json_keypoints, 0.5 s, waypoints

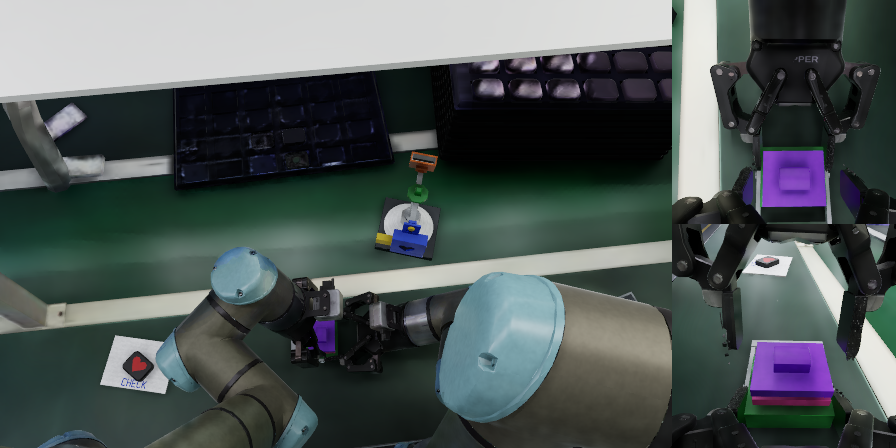R 320 -17 17, 8 81 -59, 100 -9 1, 67. L 321 5 66, -3 -31 -95, -100 9 1, 73. Camera 72 2 1024, 43 -5 -90, -11 -99 0
{"right": {"points": [310.5, -114.0, 87.4, 276.3, -13.5, 16.5, 363.0, -21.2, 17.2]}, "left": {"points": [325.1, 41.5, 179.9, 274.8, 8.8, 66.2, 367.2, 0.8, 65.4]}}

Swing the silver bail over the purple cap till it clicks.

{"right": {"points": [310.4, -114.1, 87.3, 280.7, -13.8, 16.6, 358.5, -20.8, 17.2]}, "left": {"points": [325.9, 54.0, 218.9, 270.2, 20.9, 105.0, 375.3, 11.8, 105.1]}}
